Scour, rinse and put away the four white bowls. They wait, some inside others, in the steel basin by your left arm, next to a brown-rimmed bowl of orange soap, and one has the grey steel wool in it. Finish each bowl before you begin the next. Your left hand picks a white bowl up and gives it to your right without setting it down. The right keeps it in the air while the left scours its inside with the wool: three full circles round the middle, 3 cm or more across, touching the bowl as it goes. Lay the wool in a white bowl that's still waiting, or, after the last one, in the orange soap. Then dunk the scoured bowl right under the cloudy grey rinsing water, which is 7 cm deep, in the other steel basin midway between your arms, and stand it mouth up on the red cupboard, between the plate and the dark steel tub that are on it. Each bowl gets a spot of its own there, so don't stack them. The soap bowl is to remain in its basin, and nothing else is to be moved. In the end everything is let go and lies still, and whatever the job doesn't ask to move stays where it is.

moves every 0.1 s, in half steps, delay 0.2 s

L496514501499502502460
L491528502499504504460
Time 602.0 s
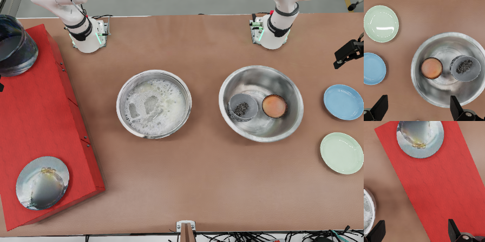C571 R361638318498600498400498500088e365597434 L622640335501600501400501495089e627595450

L478562505497510512460
L467590508494516517460
L456622518492522523464
L453642531491524527474
L451652539491526529488
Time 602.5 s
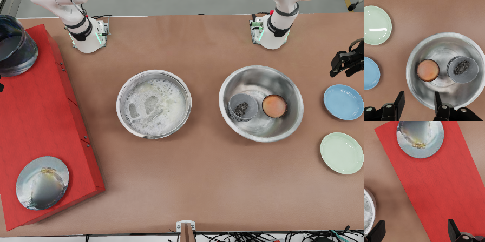C571 R361638318498600498400498500088e365597434 L619649333497600501400497499039e627595450

L450654543489526528500
L450652543489526528500
L448650542486526529500
L447648538486526529500
L447646536486526529500
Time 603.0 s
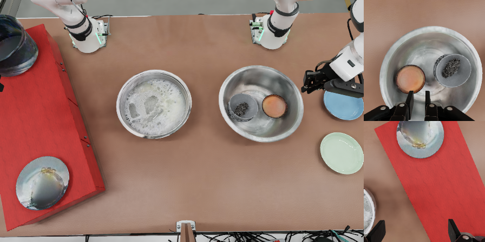C571 R361638318498600498400498500088e365597434 L609680335479598500403480515020e627594454

L449636530489524526500
L451630520490522522500
L456614509492516516500
L460600502493512513500
L466576497496508509500
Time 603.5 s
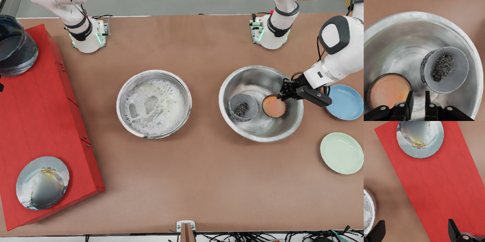C571 R361638318498600498400498500088e365597434 L600708341463593498411465530020e628595451

L470560494497506505500
L475540492495504503500
L479528493495502503500
L485514494495502503500
L488506497
